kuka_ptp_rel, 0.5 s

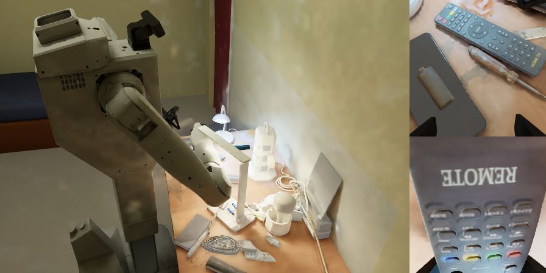R joints -37 -22 81 100 68 32 77, 397 97 21, 20 7 -98, -34 94 -1, 53. L joints -6 95 -53 -127 54 -2 -6, 304 308 110, 50 -49 -72, -71 -71 -1, 57. Camera -140 -1201 1141, 31 77 -56, 93 -37 0

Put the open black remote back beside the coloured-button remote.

R: PTP_REL {A1 -0.24, A2 0.13, A3 0.21, A4 -0.06, A5 -0.12, A6 0.19, A7 0.24}
R: GRIP(63.9)
L: GRIP(57.8)
